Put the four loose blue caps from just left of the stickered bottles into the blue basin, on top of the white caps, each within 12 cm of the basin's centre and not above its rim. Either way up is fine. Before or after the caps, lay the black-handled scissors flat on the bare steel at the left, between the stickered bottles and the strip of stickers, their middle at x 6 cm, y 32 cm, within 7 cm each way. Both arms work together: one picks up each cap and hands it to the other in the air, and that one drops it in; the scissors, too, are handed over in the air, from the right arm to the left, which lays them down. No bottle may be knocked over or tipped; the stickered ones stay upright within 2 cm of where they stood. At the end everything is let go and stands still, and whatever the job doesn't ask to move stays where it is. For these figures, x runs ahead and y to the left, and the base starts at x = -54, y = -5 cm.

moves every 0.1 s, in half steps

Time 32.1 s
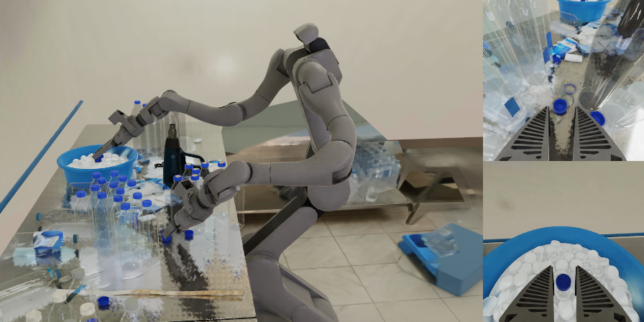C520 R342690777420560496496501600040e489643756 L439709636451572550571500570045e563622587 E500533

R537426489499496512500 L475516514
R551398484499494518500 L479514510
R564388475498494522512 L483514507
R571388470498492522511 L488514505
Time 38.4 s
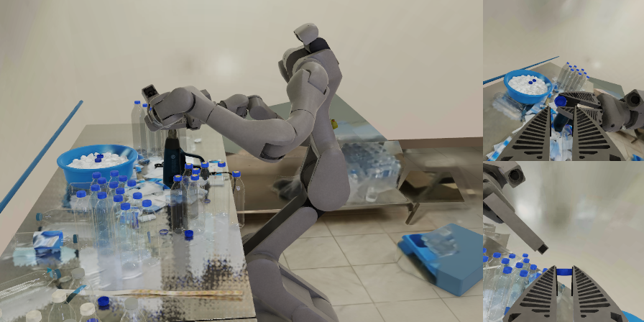C520 R419634698413507451451469581027e567664758 L426626680476538589585463538040e527605586 E500533

R428496594483514493490 L560526385480492502500
R419492604481516492490 L572548379476490502500
R415494607479516492490 L578564380474488500500
R413498609479518490490 L584586382470490496500e609512497
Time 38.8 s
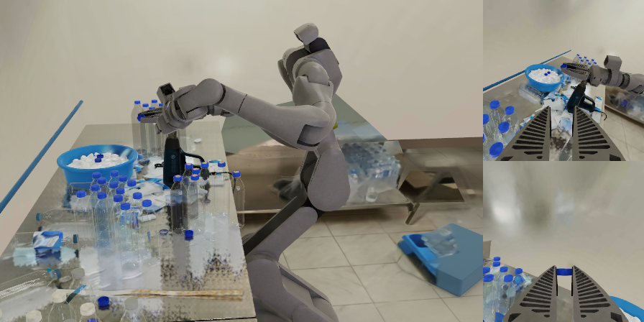C520 R405634717409507458458482589027e559665752 L434626660467546582584474548040e546594581 E500533

R413500609481518488490 L594598377470490494500e604550501
R413506607483518487490 L592614379472492494500e602554504
R411510607485518487490 L587628393474496494500
R411518603489518483490e391494513 L564638431478506498500
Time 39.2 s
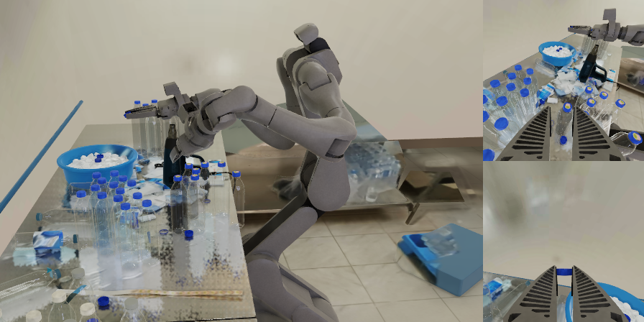C520 R385638742405513471471498596027e538664748 L450646633462563567582489557040e565602582 E500533

R411526601494518479490e386488525 L542644455480512502500
R411540605500520476490 L524644476484522503500e500484498
R414548599502518474490 L515646489488528503500e464466493
R422564598504518472490 L511648491490536503500
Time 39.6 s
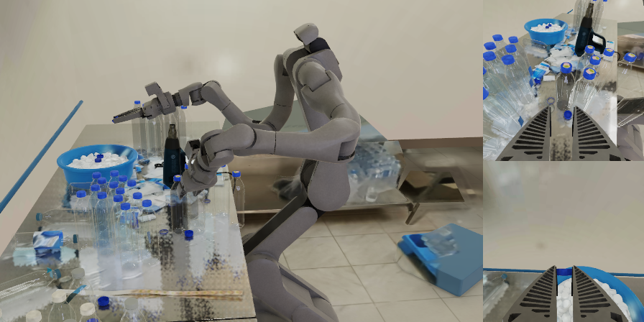C520 R369649761406531483482503598027e517660753 L456677630472569566590496543040e564603582 E500533

R428576594506516472490 L505638488492540503500
R439592585506514472490 L486596479491538507500
R447600582504512474490 L474572476493536509500e395538507
R458610573504510476490 L468544479495528510500e411528509
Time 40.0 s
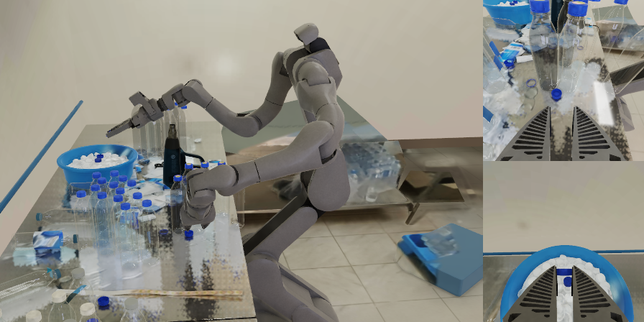C520 R358667775413548490490502599027e504655758 L461699629488572569597495522040e548605583 E500533

R464612567504508478490 L461518489499520512500e425508508
R471598554503506482490 L463490489499510510500
R476582546501506486490 L475482492500502506500
R481554533501504492490 L494492498
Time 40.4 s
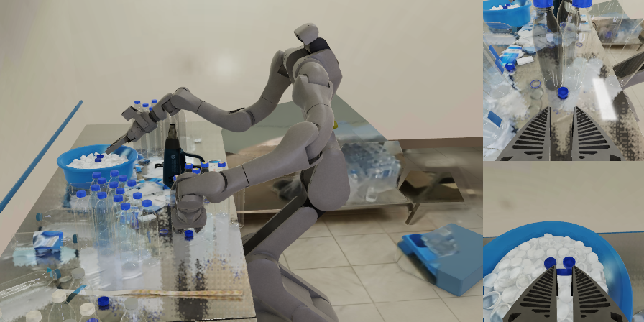C520 R353690786421561495495501600027e496650761 L456702627491571569599500514040e538606583 E500533

R486532521500502494490
R491510511
R493496507 L504502500
R496492506
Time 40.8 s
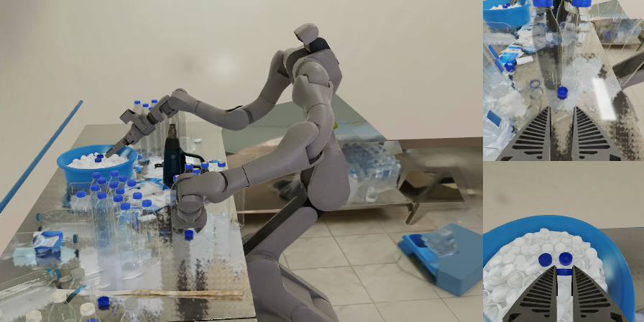C520 R352694787422563496495501600027e494648762 L456702627491571569599499514040e538606583 E500533

R496494506
R498496504
hold
hold
hold
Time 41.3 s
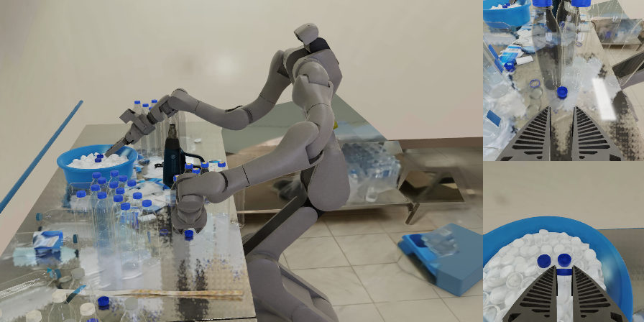C520 R351693788422562496496501600027e494648762 L456702627491571569599499514040e538606583 E500533

R500498500500500500516 L497508518
R500498500500500500516 L495516534
R500498500500500500512 L496530554
L497540566
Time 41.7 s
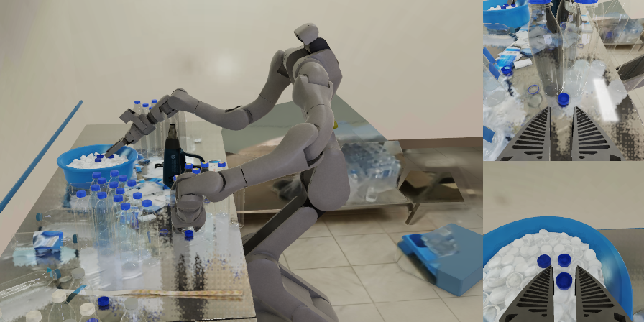C520 R351693788422562496496501600040e494648762 L454704633490571570599500514040e538607584 E500533

R503478492500500504500 L499536558
R507458485499500508500 L499530542
R519424467499498514500 L500528526
R526398454499496518500 L498524520
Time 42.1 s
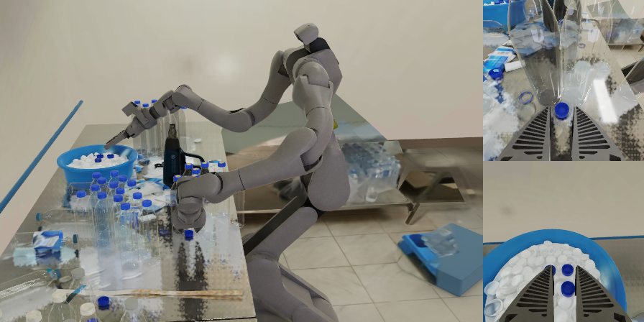C520 R353680784417555495495502600040e498651760 L454710643491571570599500513040e537611585 E500533

R533384439498492522512 L499520516
R539384435498492522512 L499518514
R550390428498490524507 L499512508498500500495e492496501
R559396421498488526500 L500508502498500500495e492492499
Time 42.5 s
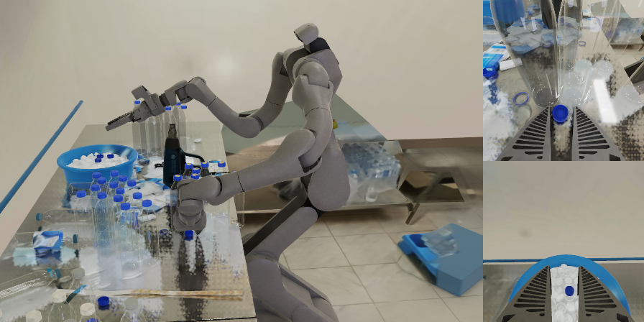C520 R361656772409540489489502599050e508656756 L454713646491572569599499513037e536612585 E500533

R570412411496486528500 L494498496500500502479
R576420404496482530500 L496498498500500500482
R587436397496480528500 L498502498500500500492
R595448395498480528500 L500502500500500498492
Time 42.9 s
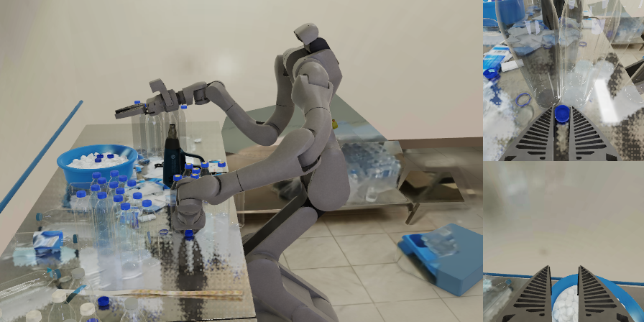C520 R376639753405520478477500597050e526662751 L453713646491571570599500513026e536611585 E500533

R603464396502480524500 L503490492500498498492
R609474399506480519500 L501478486
R612482403511482515500 L504450474498492500490
R614488407513482513500 L507428468498488500490
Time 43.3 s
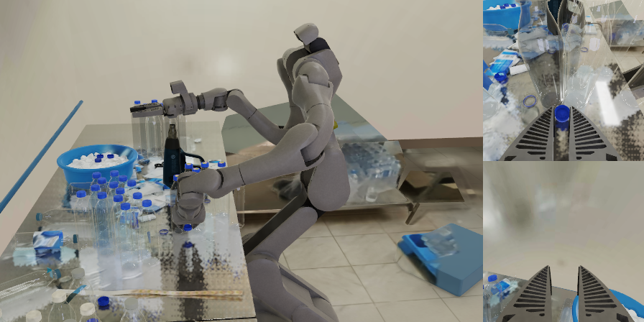C520 R397633732407508465464492593050e550665751 L453704643488571570599500517026e539606584 E500533

R616496411517484511500 L511410467498468498490
R616500413521484510500 L510398473498450498490
R618502413521484510500e607484563 L537392489503446488490e665486496
R618502413521484510500 L547364496507438483490e683514501
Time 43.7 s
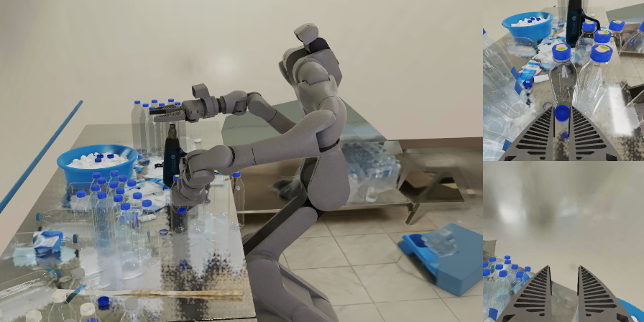C520 R420632714411506455455476586050e571663760 L448687642474569567594504533026e550597582 E500533

R605504424519484508500 L545326490514440481490e668512502
R590500435516486505500 L546304476516444479490e644502504
R564498453512492505500 L535306493522456478490e590486501
R545498468508494503500 L520324526526470478490e534474501
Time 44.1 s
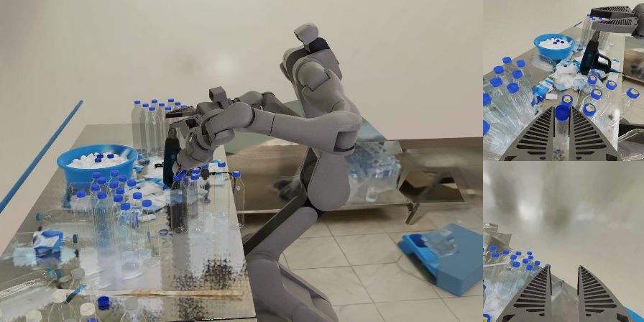C520 R435632702414507449450466580050e583659769 L449654643462564567582490556026e565596582 E500533

R523498484 L488394573526492482490
R508498497 L448422594523504492490
Re509496487 L429436598520508498490
Re511494485 L423444606520510500490e389466503
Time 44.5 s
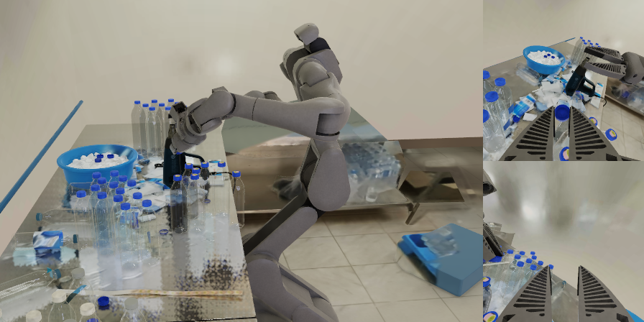C520 R437632701415508448449465579050e584658770 L444644662470555578581471552026e553588582 E500533

L406428610522510504490
L390410637530512507490e349610507
L392406661532516503490e332622522
L392406680532520505490e316610539
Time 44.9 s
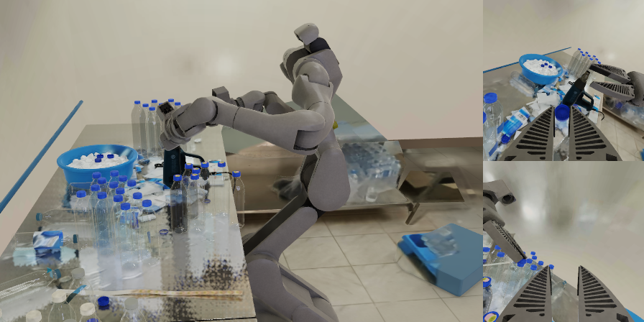C520 R437632701415508448449465579050e585658769 L433641673471545585580463547026e540598583 E500533

L414410663526522506490e338574544
L440420619515516507490e384538540
Re507496489 L470448550507506507490
Re507496489 L491486509
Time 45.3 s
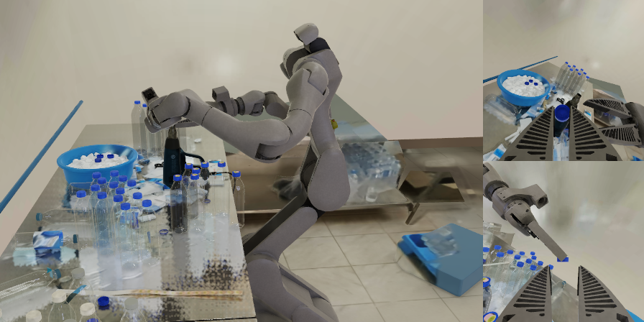C520 R437631701415507448449465579050e585658768 L423630692478536591585462536026e520607588 E500533

hold
hold
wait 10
R487502491
R475504484
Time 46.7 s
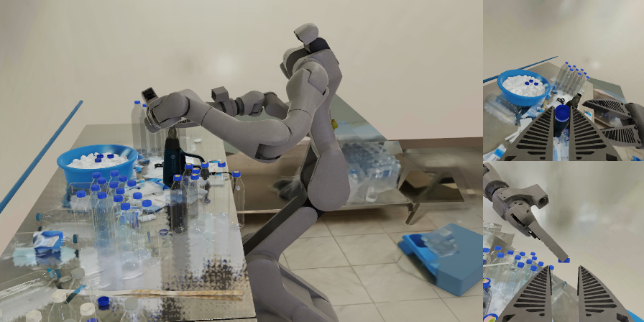C520 R436632700415507448449465579050e583658766 L423630692478536591585462536026e520607588 E500533

R458504476
R446504472
R452502476
R463498483
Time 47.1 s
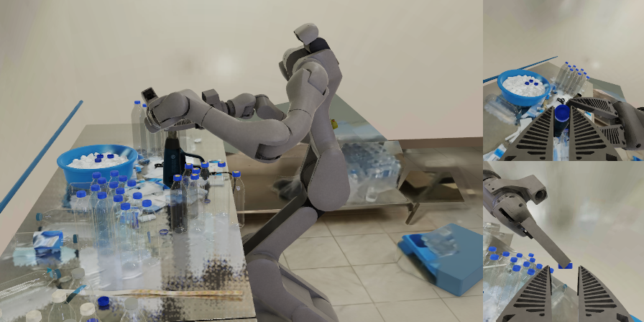C520 R428633695415507448449465579050e574662761 L423630692478536591585462536026e520607588 E500533

R473500490
R479502492
R488502495500502500492
R494500500500502500492
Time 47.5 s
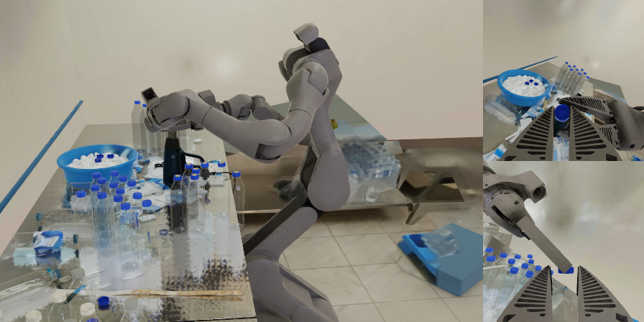C520 R425633692415507448449465579045e570663759 L423630692478536591585462536026e520607588 E500533

R496500504500502500471
R496502504500500500476
R496502502500500498490
R498502500500500498492
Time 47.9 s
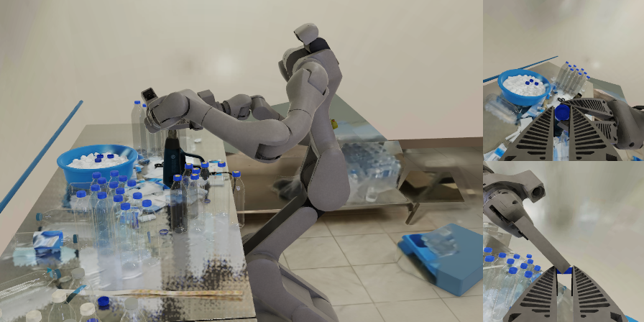C520 R424633693415507448449465579026e570664759 L423630692478536590585462536026e520607588 E500533

R498502502500500500492 L500498500500500500517
R500500502500500500492 L500498500500502500517
L505494488500502500512
L506492476
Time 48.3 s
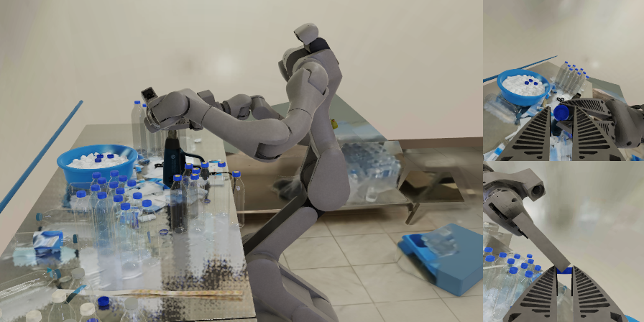C520 R424633693415507448449465579026e569664759 L423629691479536591585462535040e521606588 E500533

R486500519496504498490 L512484451494502505500
R473500538494506498490 L518480431487504511500
R448500566486510495490 L516488447472508524500
R431500587483512493490 L514500475461512533500
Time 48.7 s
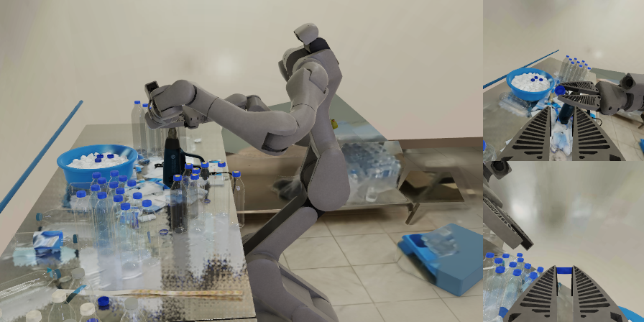C520 R416634704412507453453472584026e566664756 L426627681477546586590477536040e525599585 E500533

R420494598481514492490 L517502493457516537500
R415494601479516492490 L516504497455518536500
R415500603479518490490 L516502499455518538500
R415502601479516488490 L516500499455518538500
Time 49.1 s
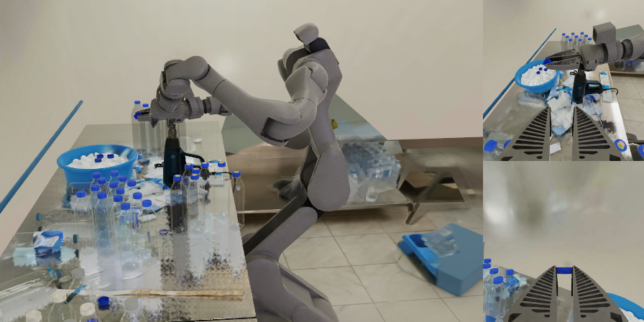C520 R399634726407507463462487592026e554665750 L429629680472565570595512527040e527591584 E500533

R414506599483516487490 L516504497455518536500
R412510599485518487490 L516502497455518536500
R412518597489518483490 L516504497455518538500
R414526595492516481490e390490525 L516504499455516538500
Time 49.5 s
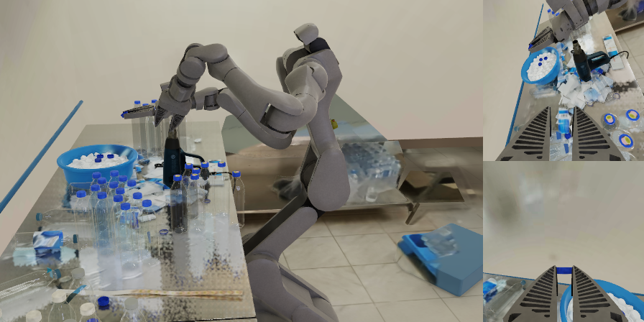C520 R382639747405516474473499596026e534663748 L432631679460576551590543507040e529586583 E500533

R414534595498516478490e387486537 L516504499459514533500
R414546597504518474490 L512502497466512527500
R418562590504518472490 L510502497474510520500
R425578582504518470490 L508502499483506515500
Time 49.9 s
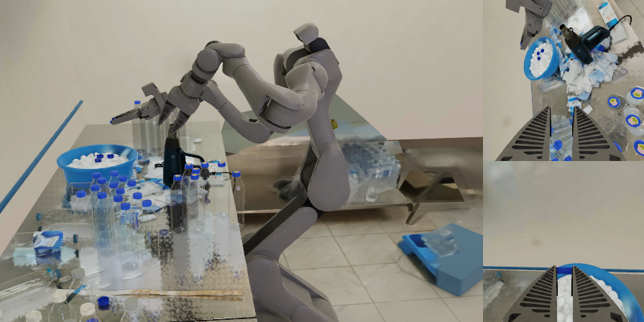C520 R366652764407535485485502599026e514659753 L434632679449577538581558489040e529583583 E500533

R436596569504514472490 L504502498491502507500
R445606558504512472490 L502502498
R456616545504510474490
R465618535504508476490 L502502496
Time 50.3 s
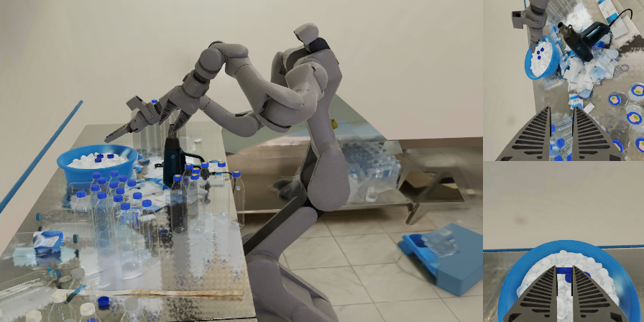C520 R356676774415553493493502600026e502653755 L434631679448577537579560487040e529582583 E500533

R474604526504506480490 L502504498
R478586518501504484490 L502504498
R483556513501504490490
R487534509
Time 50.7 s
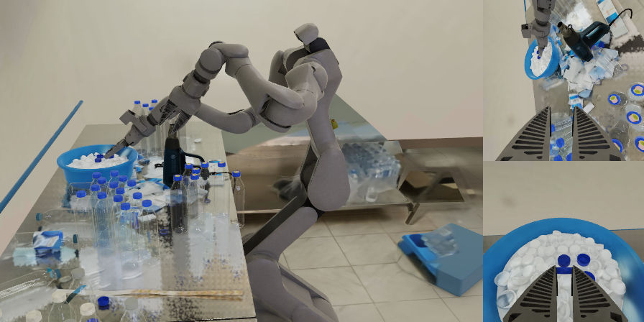C520 R353691777421561496496502600026e497650755 L434632679448577536579560487040e529582583 E500533

R492512505
R496502502
R496498502
R496498502
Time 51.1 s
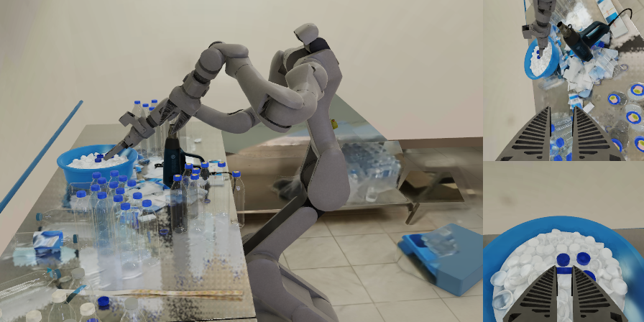C520 R353694777421562496496501600026e497649755 L434632679448577536579560487040e529582583 E500533

R498496502
R498496502
R498496502
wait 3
R498498500500500498516
R498498500500500498516
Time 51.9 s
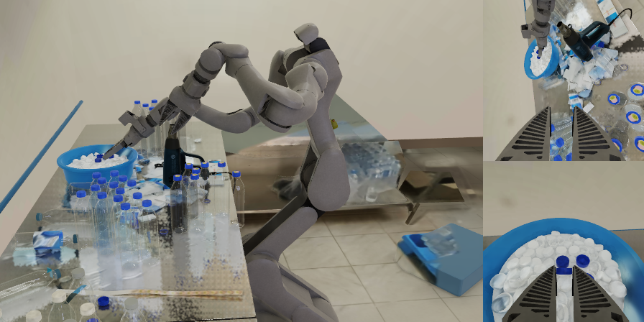C520 R352692778421561496496501600029e496649755 L434632679448577536579559487040e529582583 E500533

R502504500500500498512
R504508498
R508490499500498504500
R512470499501498508500
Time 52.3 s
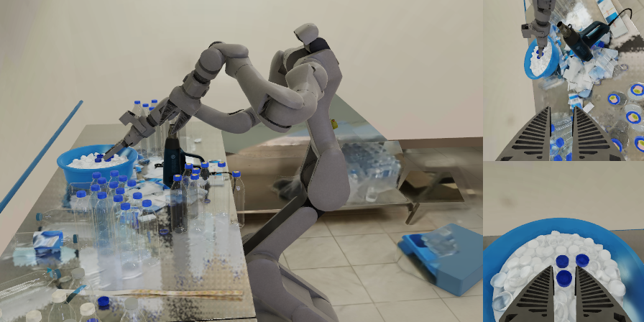C520 R353691778420560496496501600039e498650757 L434632679448577536579559487040e529582583 E500533

R528434504503484512500
R544416506507470511500
R554444525512460497540
R556476527515452485540
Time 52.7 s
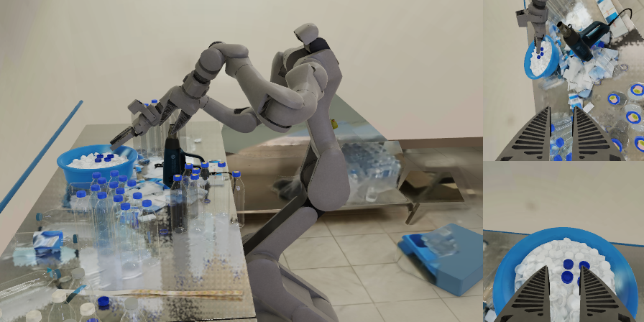C520 R362680777422559479472498596066e501653772 L434632679448577536579559487040e529582583 E500533

R553486540520450482523
R551490544522452480505
R546484546520452480500
R545482544518450481500
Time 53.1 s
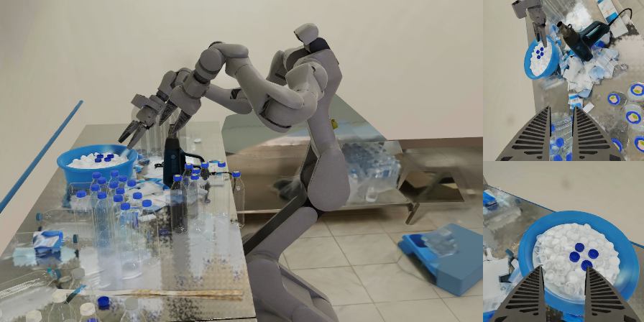C520 R374680781445574461438495578078e497642797 L434632679448577536579559487040e529582583 E500533

R543478544518450481500
R543478540518450481500
R539474539517450485500e463382565
R534468547519452488500
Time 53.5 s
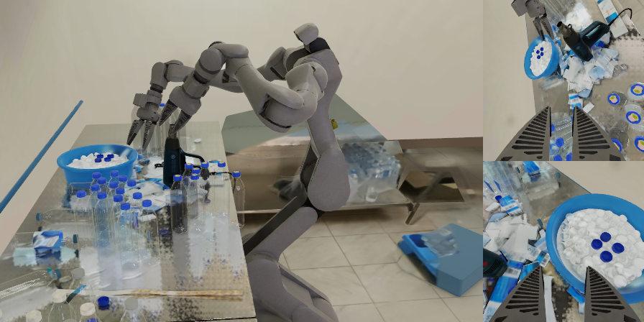C520 R385683784474585454413500550078e490624809 L434632679448577536579559487040e529582583 E500533

R531466557521450494500e466364545
R534468555522444496500e464362525
R537478557524436502500e471378516
R541484564528430506500e477396510
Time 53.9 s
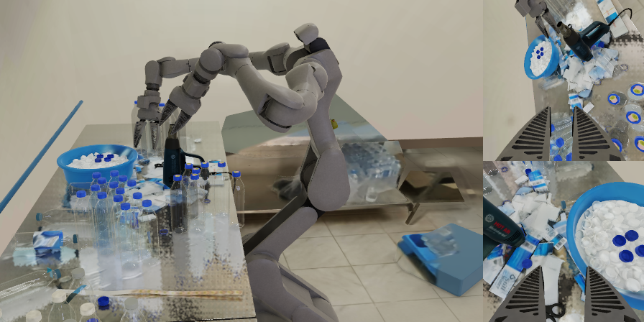C520 R394686788492591459403502522078e486609813 L434632679448577536579559487040e529582583 E500533

R541488566529424510500e483418507
R539490559529422512500e492442505
R535494543527426514500e497462508
R532504525521438510500
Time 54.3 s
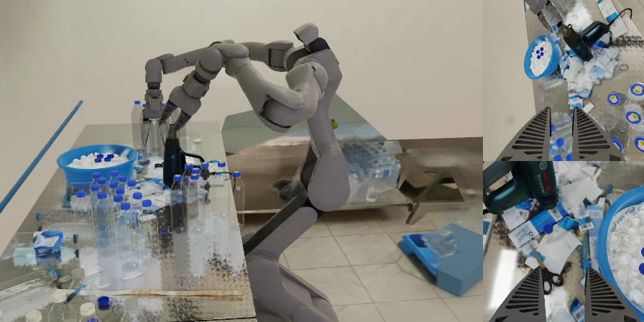C520 R402688798503597476403496474078e485599814 L434632679448577536579559487040e529582583 E500533

R543522516520444506500
R545528516520444504500
R539524513516452503500
R533520511514458503500
